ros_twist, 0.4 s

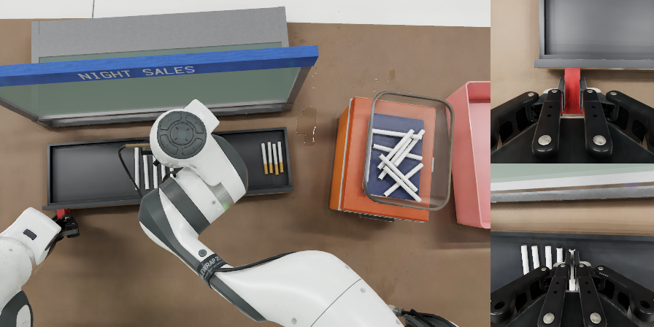R 606 170 37, 12 22 -97, 7 -97 -21, 7. L 449 401 44, 34 3 -94, 8 -100 0, 18. Camera 446 18 877, 15 -2 -99, 0 -100 2

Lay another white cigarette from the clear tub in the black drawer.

right_twist: {linear: {x: 0.004, y: 0.001, z: 0.000}, angular: {x: 0.00, y: -0.01, z: 0.00}}
right_gripper: {position: 0.022}
left_twist: {linear: {x: 0.000, y: 0.000, z: 0.000}, angular: {x: 0.00, y: 0.00, z: 0.00}}
left_gripper: {position: 0.000}
